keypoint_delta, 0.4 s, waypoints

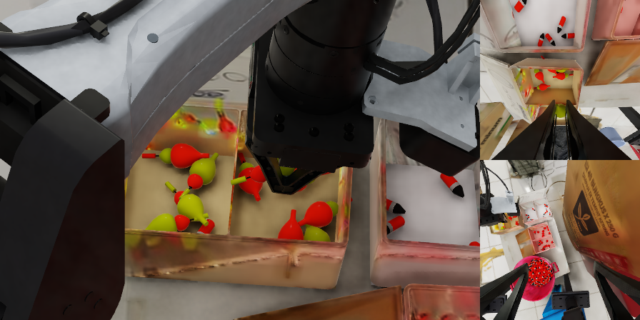R 253 397 213, 15 89 43, 95 -1 -31, 98. L 66 609 437, -8 100 0, -5 0 -100, 16. Camera 703, 5 81 58, 100 -6 0

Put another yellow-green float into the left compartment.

R500500500 L461491516505500502505501493
